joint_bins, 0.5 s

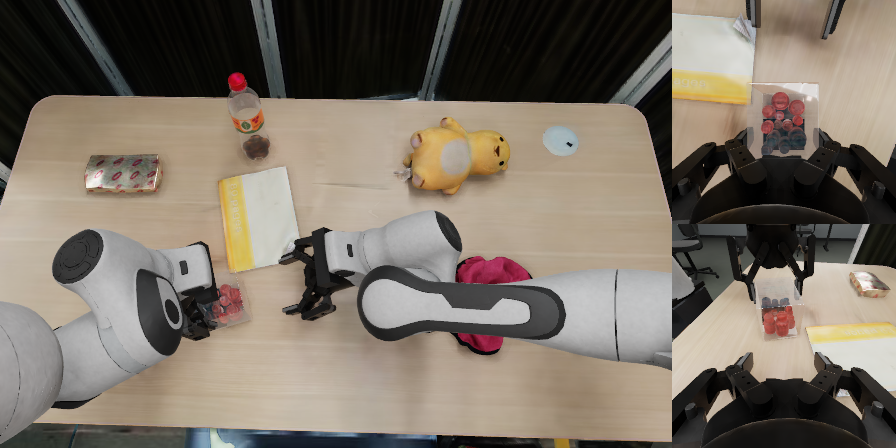R joints 121 -72 -118 -141 -29 163 -127, 408 48 53, -14 80 -58, 98 18 0, 85. L joints -10 0 -1 -162 -42 165 54, 368 187 63, 6 -19 -98, -94 -33 0, 80. Camera 189 -66 904, 38 3 -93, 5 -100 -1

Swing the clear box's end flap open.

138 126 123 129 126 137 131 255 127 128 129 128 128 128 128 120
